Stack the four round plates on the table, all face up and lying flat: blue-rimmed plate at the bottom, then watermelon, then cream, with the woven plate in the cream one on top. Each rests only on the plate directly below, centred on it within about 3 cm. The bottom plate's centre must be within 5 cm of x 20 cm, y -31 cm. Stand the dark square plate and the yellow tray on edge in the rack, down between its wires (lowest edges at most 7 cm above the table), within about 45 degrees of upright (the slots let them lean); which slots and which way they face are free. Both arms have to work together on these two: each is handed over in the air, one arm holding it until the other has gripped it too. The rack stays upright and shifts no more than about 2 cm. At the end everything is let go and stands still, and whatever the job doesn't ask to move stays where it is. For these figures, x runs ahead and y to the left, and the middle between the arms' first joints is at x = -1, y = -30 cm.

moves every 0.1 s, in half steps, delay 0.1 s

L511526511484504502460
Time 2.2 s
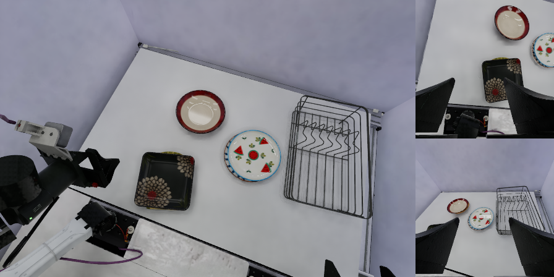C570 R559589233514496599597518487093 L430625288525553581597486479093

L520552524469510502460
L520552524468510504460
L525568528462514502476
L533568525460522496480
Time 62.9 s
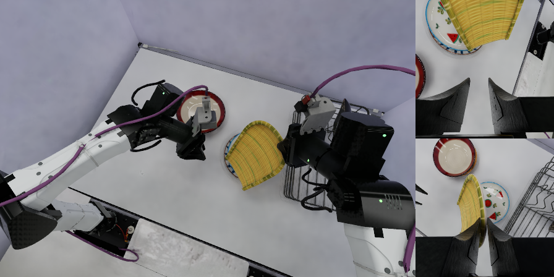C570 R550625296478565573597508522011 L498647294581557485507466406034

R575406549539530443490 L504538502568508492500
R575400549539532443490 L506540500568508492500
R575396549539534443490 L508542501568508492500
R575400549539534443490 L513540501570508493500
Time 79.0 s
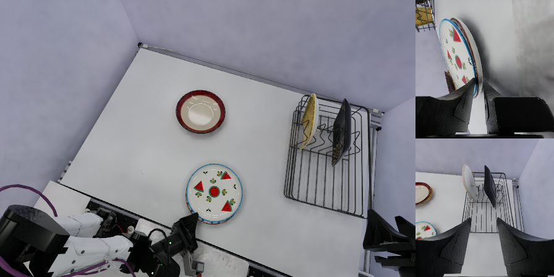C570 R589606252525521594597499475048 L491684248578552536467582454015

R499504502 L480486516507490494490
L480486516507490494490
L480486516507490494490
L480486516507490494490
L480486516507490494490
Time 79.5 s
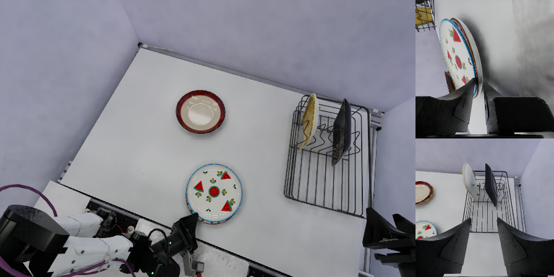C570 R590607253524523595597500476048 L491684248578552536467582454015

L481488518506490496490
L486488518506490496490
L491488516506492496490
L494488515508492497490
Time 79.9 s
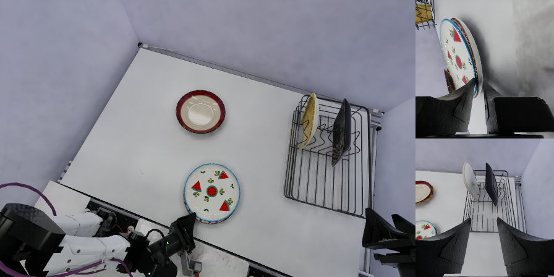C570 R590608253523523594597501476048 L489684248578551537468582453015

R500496500 L496490514508494497490
R500496500 L496490514508494497490
R500496500 L496490514508494497490
R500496500 L496490514508494497490
R500496500 L496490514508494497490
R500496500 L496490514508494497490
R500496500 L496488514508494497490
R500496500 L497490512506494496490
L501490509505496498490
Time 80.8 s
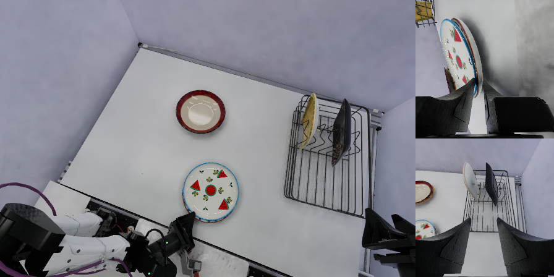C570 R589607253523523594597501476048 L488684249577551538469583453015

L501490507
L502490505
L502490505
L502490505503498497527
L502490505503498497527
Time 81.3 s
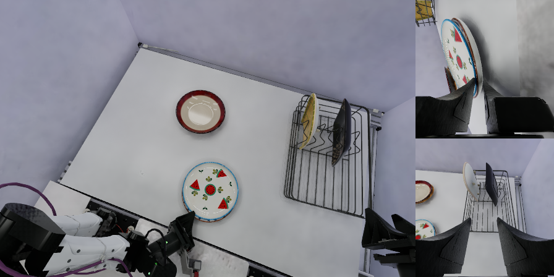C570 R589607253523523594597500476048 L488683249577550539469583454016

L502490505503498497525
L503500497
L504506495
L505508493498504504500
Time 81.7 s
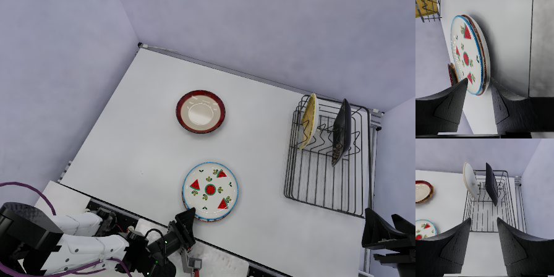C570 R589607253523523594597500476048 L488681251577547543473585455042

L505508493498506504500
L495500481498506504500
L486494466498506504500
L474470459498502504500
L467456460496500505500
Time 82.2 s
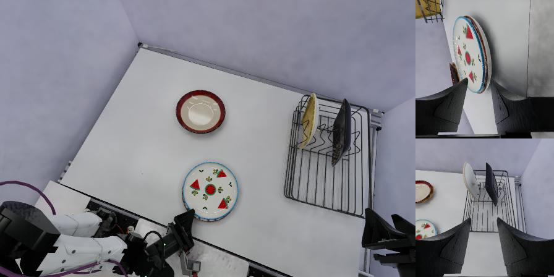C570 R589607253523523594597500476048 L487679249578545543475586456042

L469436496495492507500
L471426529499486508500
L474444563500484515500
L479466580501482522500
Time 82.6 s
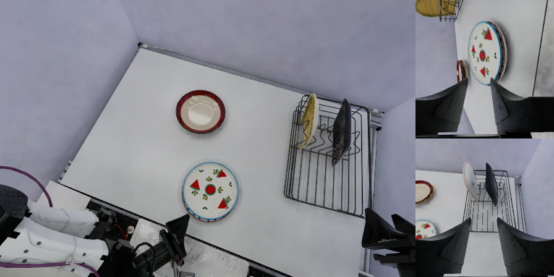C570 R589607253523523594597500476048 L485664247580539545485587452042

L484486584502484527500
L491502557500494530500
L503510549495500528500
L512516553491502527500
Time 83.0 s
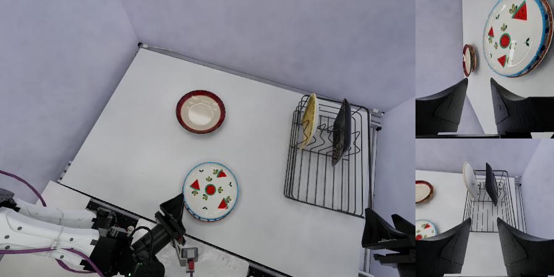C570 R589607253523523594597500476048 L481657262571538559493587452042

L519518569487500525500
L520520550486504522500
L531524546485506520500
L538532544483508519500
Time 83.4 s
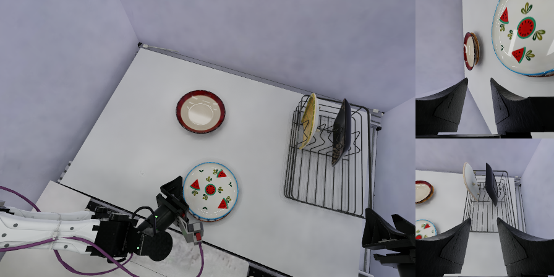C570 R589607253523523595597500476048 L480656275562542566494587450042

L542538559481506518500
L538532549481508514500
L543530546481510509500
L549532549480510507500
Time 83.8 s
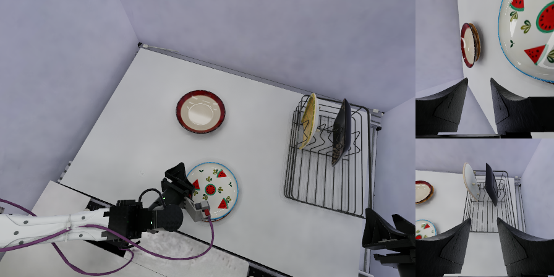C570 R589607253523523595597500476048 L481658286554548569493585447042

L549536564480506507500
L545536552480508507500
L546536550481510505500
L547536552480510502500
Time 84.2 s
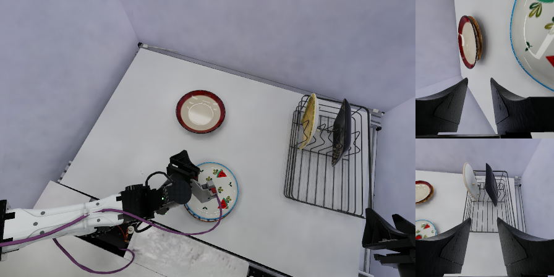C570 R589607253523523595597500476048 L482661297548552571494582444042

L546540565480508502500
L542540555480508500500
L542540544480510500500
L542536535481512499500
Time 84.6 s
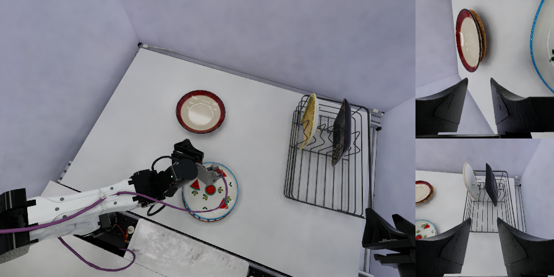C570 R589607253523523595597500476048 L484664308542555572497580441042

L542534533483512499500
L538534529483512499500
L536534522483514499500
L535532515483514499500
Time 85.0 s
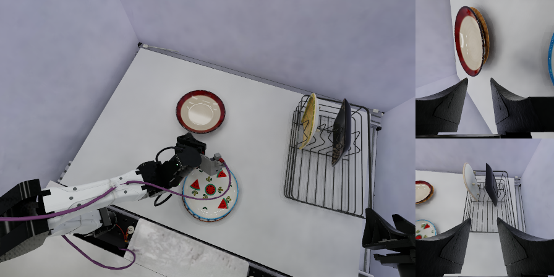C570 R589607253523523595597500476048 L485666314540556572499579439042

L533530514484514497500
L534530512486514498500
L532530511486514498500
L532532511485512500500
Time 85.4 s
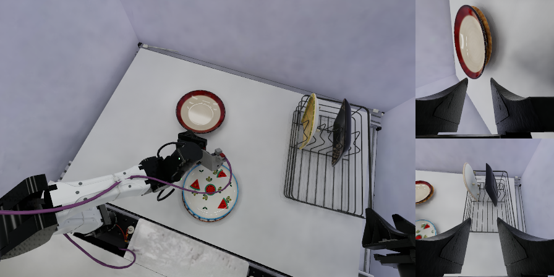C570 R589607253523523595597500476048 L485667318539557572500579438042

L532530507483514499500
L532528502486514498500
L529528497485516500500
L526528494485516500500
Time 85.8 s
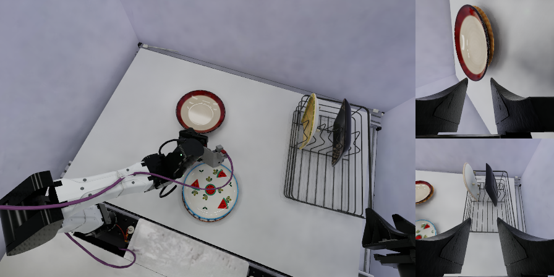C570 R589607253523523595597500476048 L486667320539557572501579438042

L528528495485516500500
L526528494485516500500
L526528494485514500500
L526528494485514500500
L526528494485514500500
L526530494485514500500
L526530494485514500500
L523528492485514500500
L519524491487514501500
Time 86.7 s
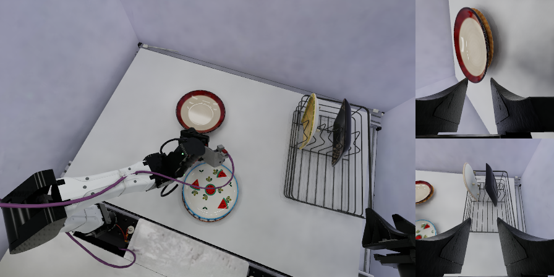C570 R589607253523523595597500476048 L487668320539558572500578437042

L519522491487514499500
L519522491487512499500
L519522491487512499500
L516522492487512499500
L516522492487512499500
L518520493487512499500
L517522490487512499500
L519520491487512499500
L519520491487512499500
L519520491487512499500
L519520491487512499500
L519520491487512499500
